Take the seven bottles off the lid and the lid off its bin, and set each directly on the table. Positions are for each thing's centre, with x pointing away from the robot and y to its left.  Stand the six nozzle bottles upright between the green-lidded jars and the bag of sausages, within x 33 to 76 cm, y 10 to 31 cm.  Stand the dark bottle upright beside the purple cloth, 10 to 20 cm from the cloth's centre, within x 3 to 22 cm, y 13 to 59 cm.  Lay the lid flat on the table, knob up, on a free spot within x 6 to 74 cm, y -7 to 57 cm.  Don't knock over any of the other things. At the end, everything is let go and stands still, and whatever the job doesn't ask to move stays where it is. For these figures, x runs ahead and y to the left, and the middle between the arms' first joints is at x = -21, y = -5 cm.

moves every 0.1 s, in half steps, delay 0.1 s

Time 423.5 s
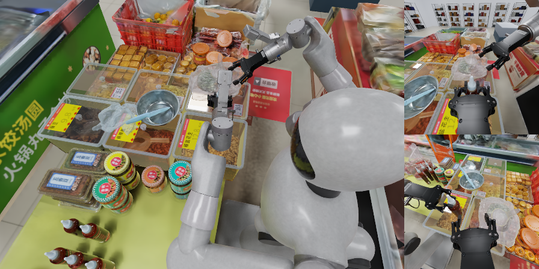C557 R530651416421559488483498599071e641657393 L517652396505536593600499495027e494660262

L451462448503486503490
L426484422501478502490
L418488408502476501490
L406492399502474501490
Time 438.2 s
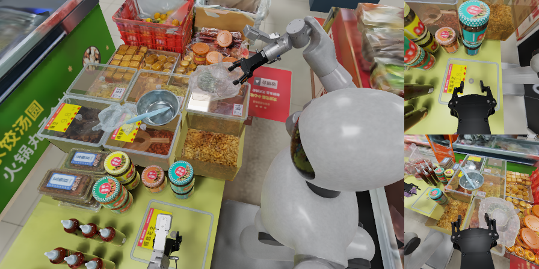C557 R530651416421559488483498599071e641657393 L472715283505577564600500492049e520647184

hold
hold
hold
hold
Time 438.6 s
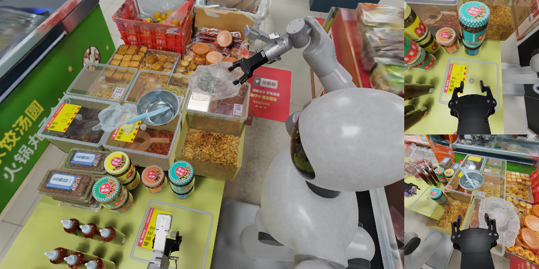C557 R530651416421559488483498599071e641657393 L472715283505577564600500492049e521647183

hold
hold
hold
hold
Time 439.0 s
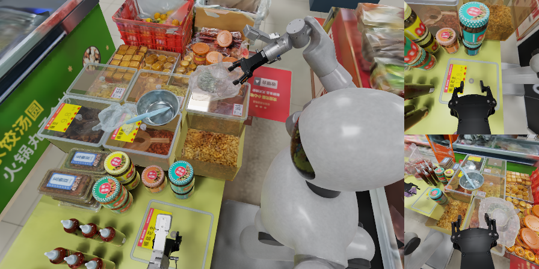C557 R530651416421559488483498599071e641657393 L472714283505577564600500492049e521647183

hold
hold
hold
hold
